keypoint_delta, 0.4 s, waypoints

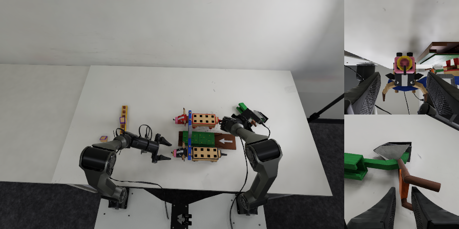R 406 919 445, 71 64 30, 52 -17 -84, 21. L -27 921 292, 83 55 -8, 9 0 100, 64. Camera 996, -1 88 48, 100 1 0

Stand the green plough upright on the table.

R520519508503500495498501503 L500500500500500500500500500
